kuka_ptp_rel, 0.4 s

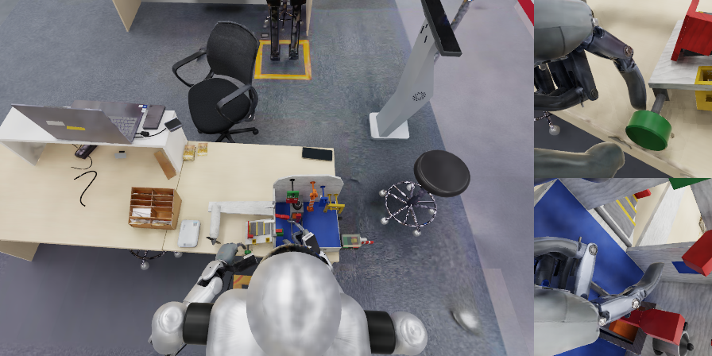R joints 1 9 21 -75 11 4 -22, 346 -12 169, 7 100 -1, 100 -7 0, 71, tips 52 100 119, 45 190 111, 15 109 55, -1 115 59, -24 114 57. L joints 9 19 -28 -87 -42 7 4, 293 172 27, 14 -48 -87, -99 -6 -13, 33, tips 42 -119 94, 44 -149 129, 17 -105 64, 1 -110 63, -23 -110 63. Camera -19 39 1316, 47 3 -88, 4 -100 -1

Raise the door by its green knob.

R: GRIP(76.6)
L: PTP_REL {A1 -0.36, A2 -0.74, A3 -0.38, A4 0.76, A5 -0.46, A6 0.30, A7 0.18}
L: GRIP(32.7)
